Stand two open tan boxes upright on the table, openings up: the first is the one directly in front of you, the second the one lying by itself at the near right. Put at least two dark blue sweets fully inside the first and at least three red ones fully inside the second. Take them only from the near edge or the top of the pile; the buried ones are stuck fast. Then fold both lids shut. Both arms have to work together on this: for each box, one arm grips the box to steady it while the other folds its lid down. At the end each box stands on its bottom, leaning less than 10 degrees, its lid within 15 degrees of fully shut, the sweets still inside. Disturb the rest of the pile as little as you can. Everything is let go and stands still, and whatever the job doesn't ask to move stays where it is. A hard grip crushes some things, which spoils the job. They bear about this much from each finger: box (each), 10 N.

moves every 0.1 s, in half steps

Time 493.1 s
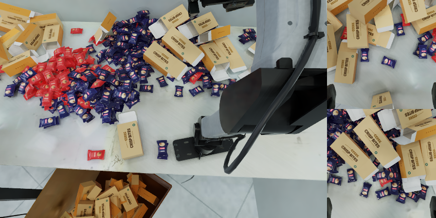C564 R529575359488589545598502521098 L313573318492587549598499519098

R481516485492504500490
R461534467484508500490
R453540459480512499494
R451540450480512499500
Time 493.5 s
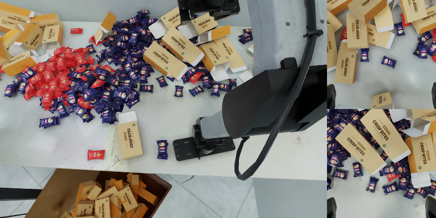C564 R522580356488592538598503522089 L313573318492587549598499519098

R453536449482512499500
R450540446482510499500
R448540445480510499500
R448542445480510499500
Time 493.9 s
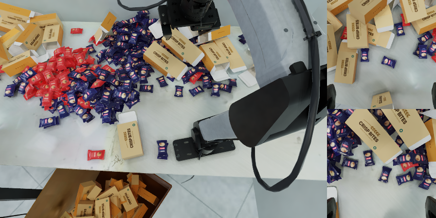C564 R511586349488595530597505522089 L313573318492587549598499519098

R450540446480510499500
R451542444480510499500
R451540442480510497500
R451540442480510497500
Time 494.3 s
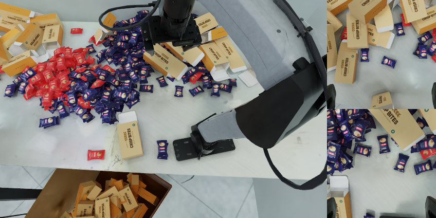C564 R501593341488597520597507523089 L313573318492587549598499519098

R451542442481510495500
R454544440479510494500
R453546442479508493500
R454544440481510493500
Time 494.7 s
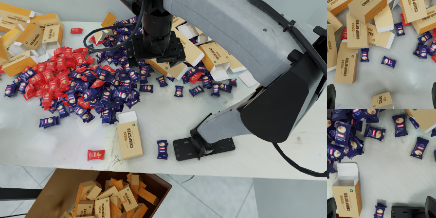C564 R492599331491599511597507523089 L313573318492587549598499519098

R452544438481508493500
R455542436481508493500
R455542435479508493500
R456540431479508493500
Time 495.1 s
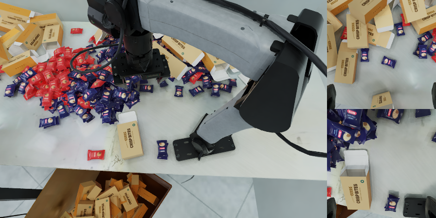C564 R484605322493600503597506523089 L313573318492587549598499519098

R457540429479508493500
R457540427480508491500
R457540427480508491500
R458540429480508491500
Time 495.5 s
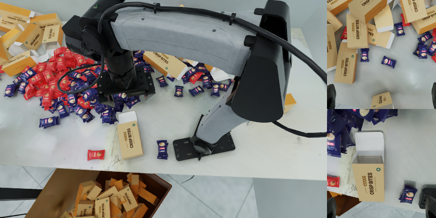C564 R475611311496600495597505523089 L313573318492587549598499519098

R460542430482508491500
R465540435484506492500
R470538441486506490500
R476532450488506491500
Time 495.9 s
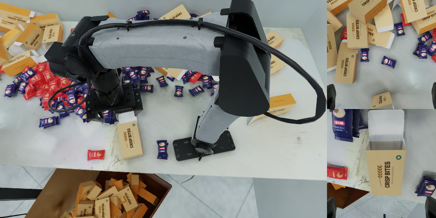C564 R468617302498599488597505523089 L313573318492587549598499519098

R490522468492506492500
R502522478494504492500
R511524482496502491500
R515530481497500489500
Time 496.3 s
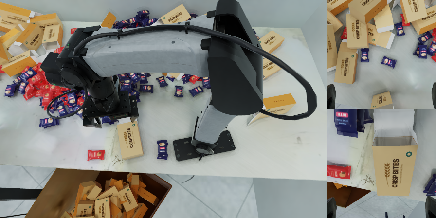C564 R466620299498599486597505522089 L313573318492587549598499519098

R515528481497498489500
R514526485497498489500
R514524485497498489500
R514524485497500489500
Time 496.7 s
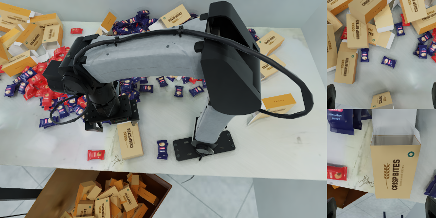C564 R466623297500599486597503523089 L313573318492587549598499519098

R516524486497500489500
R516518488496500491500
R515512489496500491500
R515508491498500491500
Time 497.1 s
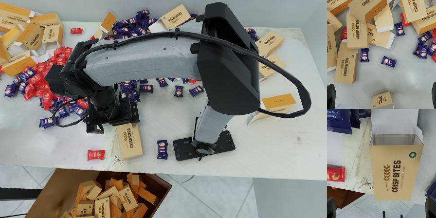C564 R466625297500599486597503523089 L313573318492587549598499519098

R515506491498500491500
R517506492498500491500
R517506492496500491500
R517506492496500491500
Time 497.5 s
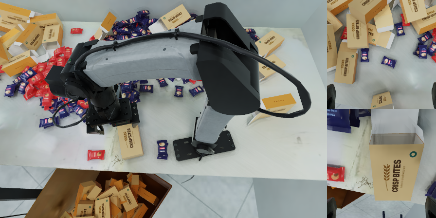C564 R467625296501599485597502524089 L313573318492587549598499519098

R514504493498500491500
R512502495500500494500
R509500498
R504500499
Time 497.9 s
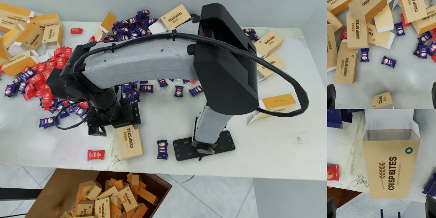C564 R468626295504599485597500524089 L313573318492587549598499519098

hold
hold
hold
R498524501501500504500
R496548501500498508500
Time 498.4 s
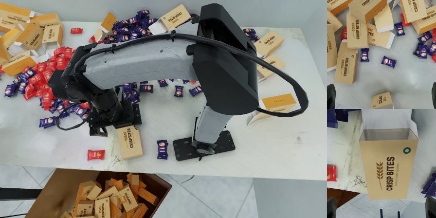C564 R469628295506599484597498523089 L313573318492587549598499519098

R496562499500498508500
R490558499501498511500
R479536503503498513500
R479532501501498511500
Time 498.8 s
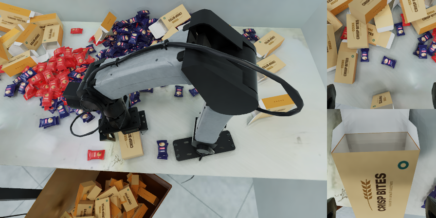C564 R472637294506599484597498524089 L313573318492587549598499519098

R482530499501498511500
R488532499500498506500
R490528497
R486524498500500506500
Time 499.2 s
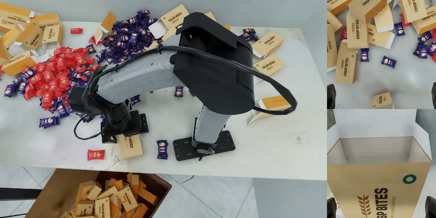C564 R472641294506599484597498524089 L313573318492587549598499519098

R488520499500500506500
R488518499
R490518499
R494518498499498502500
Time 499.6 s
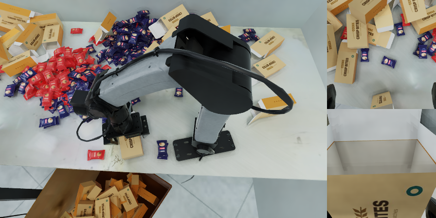C564 R473644294506599484597498524089 L313573318492587549598499519098

R494514498
R492508498
R490504499
R490502499
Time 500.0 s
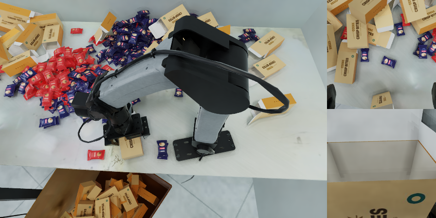C564 R473645293507599484597497525089 L313573318492587549598499519098

R492502500
R492502500
R494502500
R494500500501500502485
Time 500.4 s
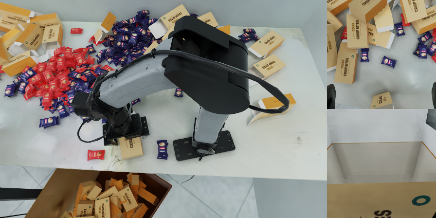C564 R472645293505599484597499525085 L313573318492587549598499519098

R498500501499500502485
R498500499500500500492
hold
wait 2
R500500500500500500492
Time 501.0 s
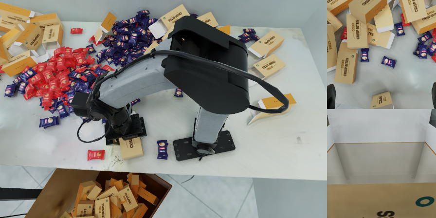C564 R472645293505599484597499525073 L313573318492587549598499519098

R500500500500500500492
R500500500500500500495
hold
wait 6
R506464502504502499500
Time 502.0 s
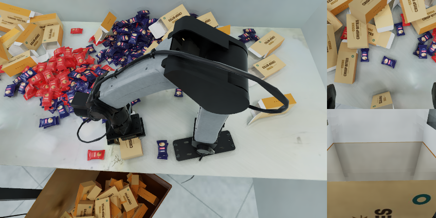C564 R472645293505599484597499525067 L313573318492587549598499519098

R512430503509502498500
R509414506521502507500
R501410511534502521500
R497428518542500528500
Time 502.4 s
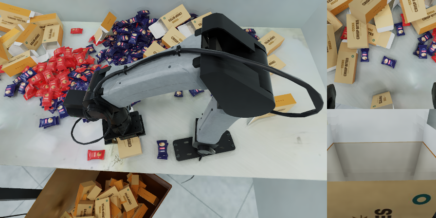C564 R472635292499600492596503526067 L313573318492587549598499519098

R490446524544500528500
R479462532544498530500
R466470535543496532500
R450466534544492538500
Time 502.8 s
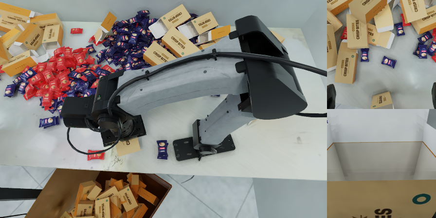C564 R470630294487599511594509532067 L313573318492587549598499519098

R437460535543488542500
R427456533542486544500
R422452531542482544500
R414450527542480544500
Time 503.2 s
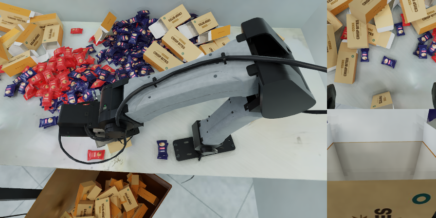C564 R462627296470592525589517542067 L313573318492587549598499519098

R410446526544478545500
R407442523545478543500
R406442521547478541500
R402442518548478539500
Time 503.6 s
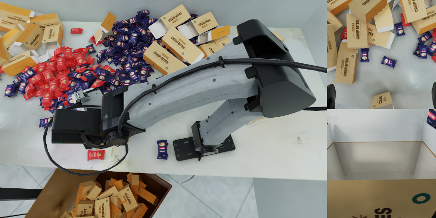C564 R450622298452580536579522557067 L313573318492587549598499519098

R405448517549478535500
R405448515549478533500
R406446511551480534500
R405444506553480534500
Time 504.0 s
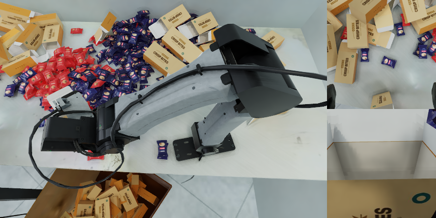C564 R438620298439566544568516571067 L313573318492587549598499519098

R406442504554480537500
R411440502554482537500
R416436499554486539500
R427444493550488538500
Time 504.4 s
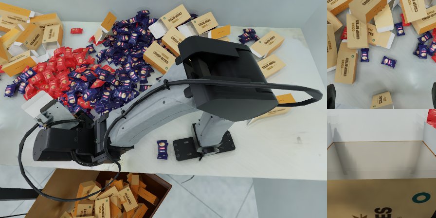C564 R427618297428549549558503582067 L313573318492587549598499519098

R440454491544492538500
R457466489536496538500
R471470486527498538500
R485474488516500541500
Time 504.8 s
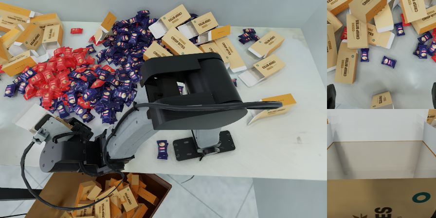C564 R422622294421534551552493585067 L313573318492587549598499519098

R497478489509504544500
R505494495502506542500
R508502500497506536500
R505492503496508532500
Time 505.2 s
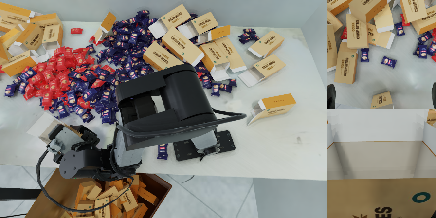C564 R424629292418526552552494585067 L313573318492587549598499519098

R499486504495506528500
R495486503496504524500
R497494503497504518500
R497492503498504514500
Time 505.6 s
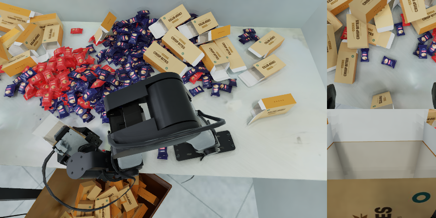C564 R424632292418523552553497585067 L313573318492587549598499519098

R497490503499504512500
R497488503499504512500
R499492504499504512500
R499496504499504510500
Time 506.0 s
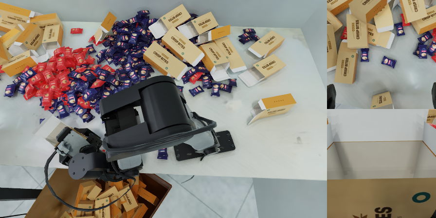C564 R424634292418523552553497585067 L313573318492587549598499519098

R499494504499504510500
R499496504500504508500
R499496504500504508500
R499496504500502506500
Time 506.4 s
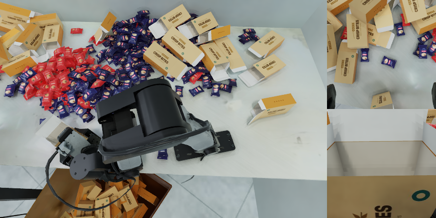C564 R424635292418522553554498584067 L313573318492587549598499519098

R499496502
R499496502
R499496502
R499496502
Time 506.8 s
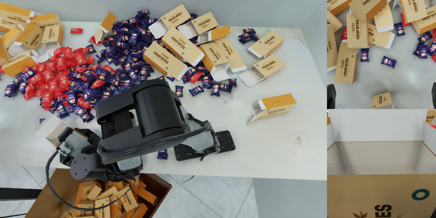C564 R424635292418521553554499584067 L313573318492587549598499519098

R499496502
R501496502
R501496502
R501496502
